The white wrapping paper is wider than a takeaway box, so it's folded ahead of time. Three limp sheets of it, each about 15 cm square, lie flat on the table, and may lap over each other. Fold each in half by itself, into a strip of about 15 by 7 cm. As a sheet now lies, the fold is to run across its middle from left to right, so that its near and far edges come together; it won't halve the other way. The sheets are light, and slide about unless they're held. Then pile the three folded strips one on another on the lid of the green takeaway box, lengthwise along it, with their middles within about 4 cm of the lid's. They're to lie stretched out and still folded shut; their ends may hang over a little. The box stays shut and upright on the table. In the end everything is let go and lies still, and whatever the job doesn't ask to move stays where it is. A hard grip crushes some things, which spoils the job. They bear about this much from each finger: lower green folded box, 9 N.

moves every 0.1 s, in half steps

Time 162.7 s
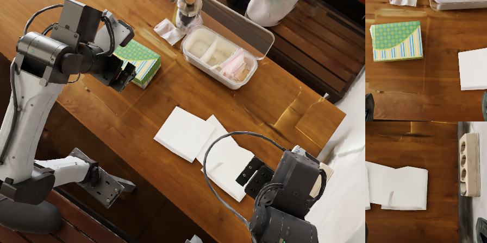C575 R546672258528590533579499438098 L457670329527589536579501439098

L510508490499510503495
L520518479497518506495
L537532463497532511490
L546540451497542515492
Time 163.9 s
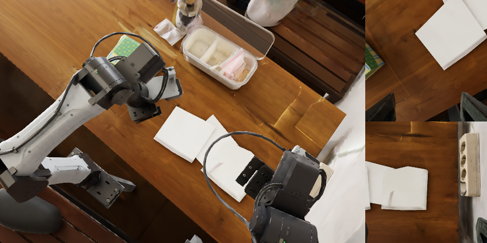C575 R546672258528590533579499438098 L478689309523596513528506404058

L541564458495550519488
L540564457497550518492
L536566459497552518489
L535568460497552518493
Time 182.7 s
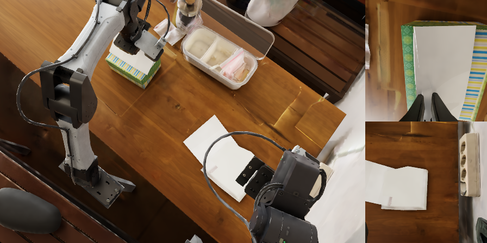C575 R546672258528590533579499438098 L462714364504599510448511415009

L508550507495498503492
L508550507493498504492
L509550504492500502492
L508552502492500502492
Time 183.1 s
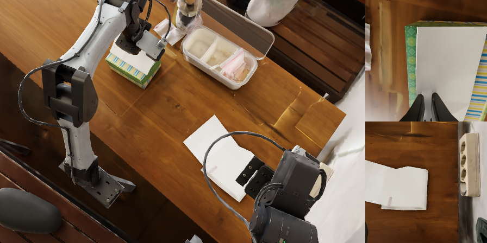C575 R546672258528590533579499438098 L463716366505599511448512415009

L506546499490500503492
L504542495490500503492
L503538494490500503524
L503536494490500503524
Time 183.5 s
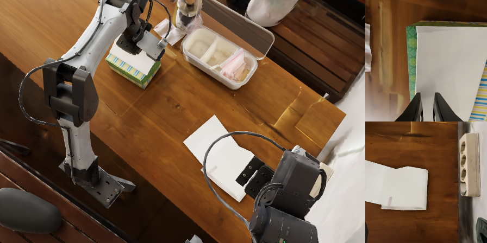C575 R546672258528590533579499438098 L463717366505599512448512415022

L503536494490500503518
L504534495490500503500
L504528495492500502500
L504516495
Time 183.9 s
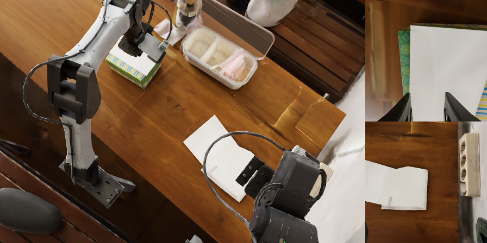C575 R546672258528590533579499438098 L463722366503600508448508415031

L502504496
hold
hold
L503496501
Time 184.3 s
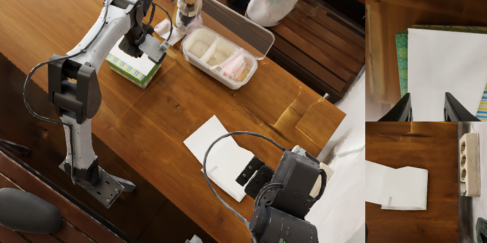C575 R546672258528590533579499438098 L464722365503600507448508415031

L501496502
L503496501
L501496502
hold
L501496502
L501496502
L500496500
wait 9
R490498483505500497500 L507474492501502502500
R481496463511498491500 L512450484499506503500
R471494445518498487500 L526440460498510504500
R467486438523496484500 L534442439498510504500
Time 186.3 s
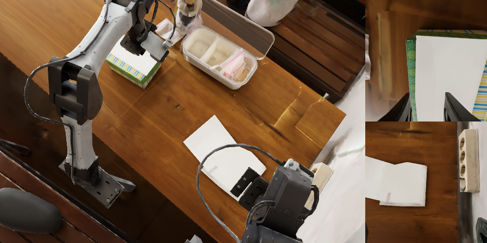C575 R543672251530588537579499439098 L467716364504600508446509417031

R469484442525496483500 L535454420494510506500
R472488447523498484500 L537466415494508506505
R474492450521498484500 L533482412493508508505
R476492449521500484500 L531496413492506509500
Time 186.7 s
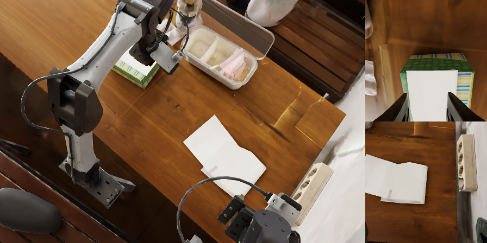C575 R536670241535580549581500442098 L476710351504600506439507421035

R481494455519502485500 L533502417493506508500
R487494461518504487500 L532504419496506509500
R491496468515504489500 L533504421496504509500
R498500480509506492500 L534506423498504508500
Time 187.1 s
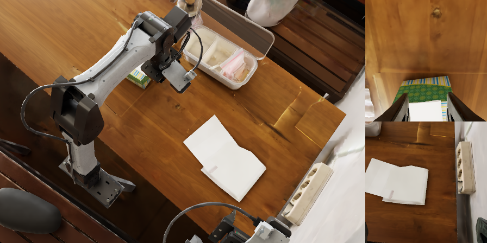C575 R533669234539573556582500443098 L484711338502600502434503425035

R505500488504506495500 L533508424498504508500
R497494495507500496500 L531512425498504508500
R494494497505496497500 L533514428499504507505
R493494495505496497500 L533516428501504506505
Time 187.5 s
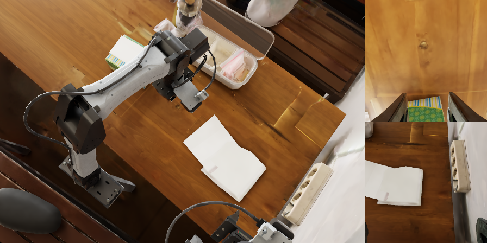C575 R535670234542573554580500439098 L491712325500600499429499429039

R491494496505496497500 L534518430501504506500
R490496499503494498500 L538520433503504505500
R488496500503492498500 L540522436502504503500
R485496502504490500500 L537526435502504503500
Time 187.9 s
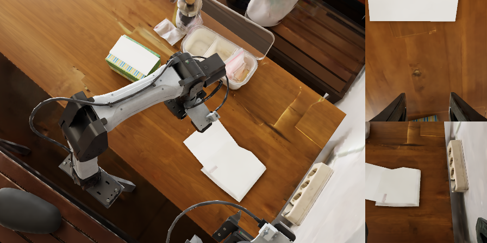C575 R535670233543573553578499438098 L498715314498600499425498433040

R485496502504490500500 L538530437500504504500
R485496502504490500500 L540536436499504505500
R486496503504490500500 L541542435499504507500
R486494503504490500500 L540552436498504508500
